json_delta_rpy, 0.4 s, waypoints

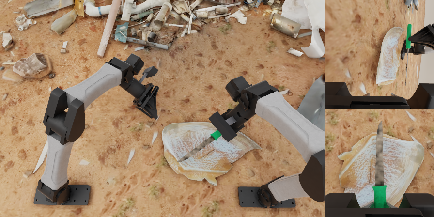R 224 -216 106, -27 44 -86, 81 59 4, 23. L 283 46 95, -40 -74 -54, -38 -40 83, 44. Camera -29 -6 910, 39 1 -92, 1 -100 -1

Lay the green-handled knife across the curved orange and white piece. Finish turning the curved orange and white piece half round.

{"right": {"position": {"x": -39.2, "y": -3.7, "z": -55.1}, "rotation": {"roll": 1.6, "pitch": 3.4, "yaw": 6.0}, "grip": 0.00}, "left": {"position": {"x": 44.3, "y": 101.4, "z": 67.3}, "rotation": {"roll": 11.4, "pitch": -22.8, "yaw": 10.8}}}
